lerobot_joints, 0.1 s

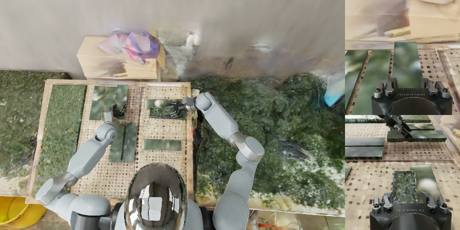R joints 4 65 -45 58 27 -6 -54, 663 27 191, 21 75 -63, 95 -1 30, 63. L joints 46 -40 0 -97 -65 23 -29, 693 308 195, 93 -1 -37, -1 -100 2, 53. Camera -104 -26 1269, 57 0 -82, 4 -100 2
{"right_j1.pos": 4.4, "right_j2.pos": 65.3, "right_j3.pos": -44.6, "right_j4.pos": 58.3, "right_j5.pos": 27.2, "right_j6.pos": -5.7, "right_j7.pos": -53.9, "right_grip.pos": 62, "left_j1.pos": 45.6, "left_j2.pos": -39.7, "left_j3.pos": 0.2, "left_j4.pos": -97.2, "left_j5.pos": -65.2, "left_j6.pos": 22.7, "left_j7.pos": -28.9, "left_grip.pos": 52}

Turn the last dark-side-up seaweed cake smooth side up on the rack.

{"right_j1.pos": 3.6, "right_j2.pos": 66.5, "right_j3.pos": -45.1, "right_j4.pos": 55.9, "right_j5.pos": 26.8, "right_j6.pos": -4.2, "right_j7.pos": -53.6, "right_grip.pos": 62, "left_j1.pos": 45.6, "left_j2.pos": -41.0, "left_j3.pos": 1.5, "left_j4.pos": -94.3, "left_j5.pos": -63.7, "left_j6.pos": 21.2, "left_j7.pos": -27.5, "left_grip.pos": 36}
